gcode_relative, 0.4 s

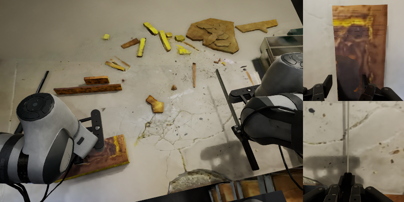R 265 -332 97, -20 0 -98, 4 -100 -1, 17. L 341 222 72, -1 2 -100, -100 -4 1, 59. Camera 147 21 772, 43 -8 -90, -19 -98 0

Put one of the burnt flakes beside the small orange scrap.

T1 G91 G1 X0.0 Y0.0 Z0.0 A0.0 B0.0 C0.0 S0.4
T2 G91 G1 X0.5 Y0.0 Z0.2 A0.2 B-0.1 C-0.1 S59.4
